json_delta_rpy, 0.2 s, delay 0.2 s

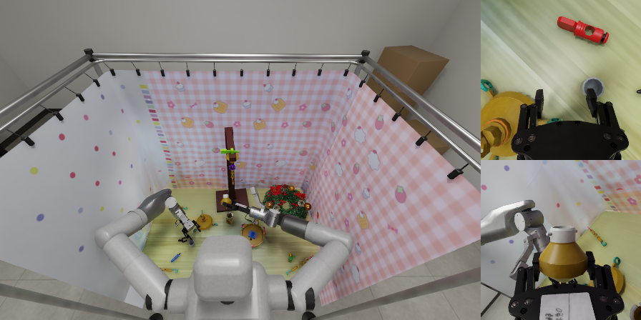R 436 35 254, 35 94 1, 67 -24 -70, 57. L 340 230 74, -35 -46 -82, -71 69 -8, 55. Camera -113 -31 1173, 69 0 -72, 0 -100 1

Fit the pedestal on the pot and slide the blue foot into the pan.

{"right": {"position": {"x": 1.2, "y": 0.7, "z": 3.0}, "rotation": {"roll": 0.0, "pitch": 0.4, "yaw": 0.4}, "grip": 0.65}, "left": {"position": {"x": 3.4, "y": -9.7, "z": 2.0}, "rotation": {"roll": -2.2, "pitch": -0.2, "yaw": 4.0}, "grip": 0.80}}
